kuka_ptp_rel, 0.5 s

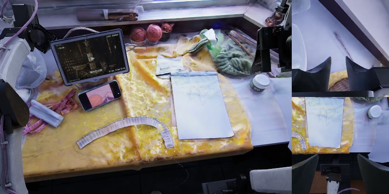R joints -11 85 111 -87 -6 -9, 275 -373 311, 50 1 -86, -1 -100 -2, 87. L joints -2 150 143 -37 -10 -45, 661 317 88, 72 15 -68, 55 -71 43, 33. Camera 1 0 711, 49 -8 -87, -13 -99 2

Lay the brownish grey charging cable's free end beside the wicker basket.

L: PTP_REL {A1 0.01, A2 -0.65, A3 -0.61, A4 0.29, A5 -0.03, A6 0.32}
L: GRIP(34.3)
